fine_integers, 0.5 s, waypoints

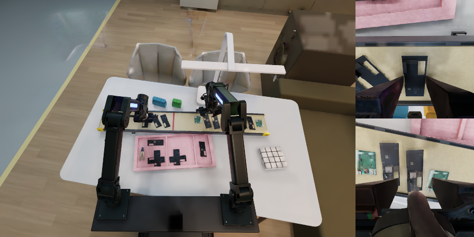R 492 -181 118, 0 0 -100, -19 98 0, 52. L 486 207 57, 25 -1 -97, 0 100 -1, 36. Camera -151 -13 1073, 55 2 -84, 4 -100 0
49169,-18142,11844,3014,-31258,6,5158,48556,20662,5716,49,28907,-90,3621

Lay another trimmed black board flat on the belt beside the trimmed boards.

49104,-18155,11831,3020,-31228,11,5234,48875,20762,5746,-46,28798,7,2202
